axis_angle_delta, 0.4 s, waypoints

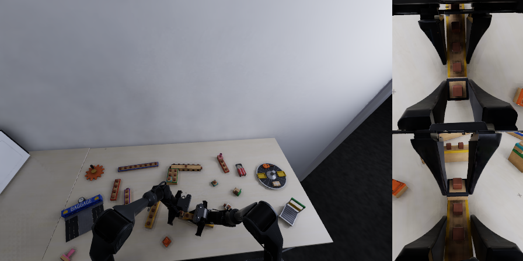R 234 3 29, 22 77 -60, 96 -28 -1, 31. L 248 52 53, -12 -36 -92, -96 26 2, 30. Camera -40 7 971, 69 -4 -72, -3 -100 2

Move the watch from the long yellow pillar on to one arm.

right position: -0.9 -1.6 -2.5; rotation: -0.92 0.40 -0.01 6.1; gripper: 1.8
left position: 1.0 -1.0 2.3; rotation: -0.80 -0.59 0.08 3.0; gripper: 1.8
